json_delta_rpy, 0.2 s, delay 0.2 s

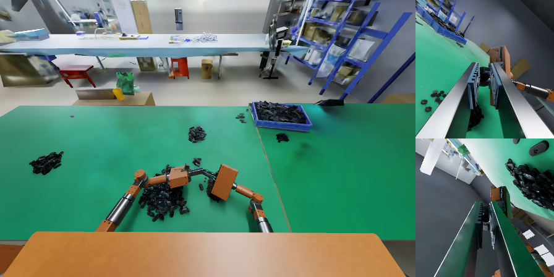R 457 10 154, 47 88 1, -63 34 -69, 8. L 458 35 167, 24 -97 2, -77 -18 61, 13. Base. Camera 60 -1 835, 69 0 -72, 0 -100 0

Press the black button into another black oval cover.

{"right": {"grip": 0.04}, "left": {"grip": 0.00}}
